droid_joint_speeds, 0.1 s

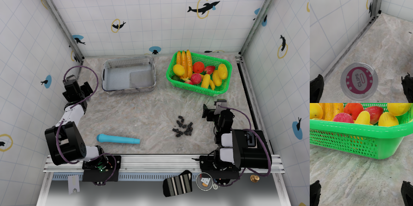R joints -1 75 0 53 -6 3, 299 -299 71, 93 6 -36, 3 -100 -8, 92. L joints 17 79 41 5 -10 -7, 373 455 160, 75 42 -51, 50 -86 2, 91. Camera -176 -29 971, 48 5 -87, 2 -100 -5

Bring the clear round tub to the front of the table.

[0.00, 0.00, 0.00, 0.00, 0.00, 0.00, 0.00, -0.01, -0.04, -0.07, 0.01, -0.02, -0.01, 0.00]
